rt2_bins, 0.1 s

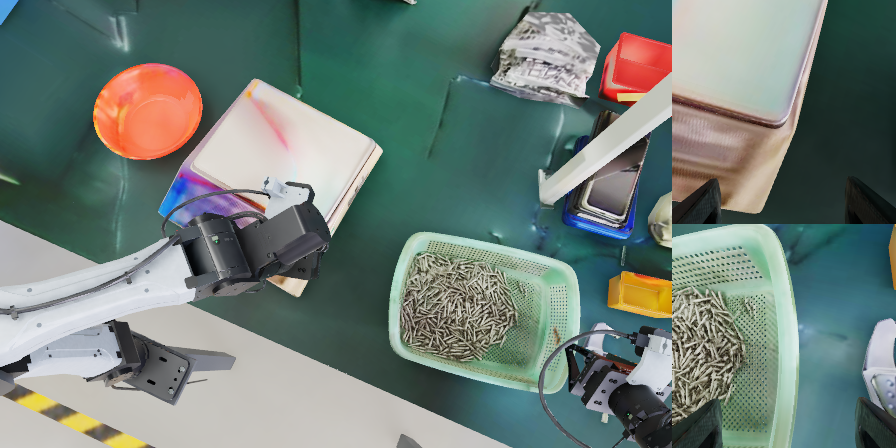R 292 -369 130, 56 30 -77, 17 -95 -25, 68. L 271 102 145, 41 -14 -90, 18 -96 23, 61. Camera 127 -20 875, 26 11 -96, 39 -92 0

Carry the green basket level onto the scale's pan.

0 128 128 128 128 128 128 79 126 115 128 129 128 127 84
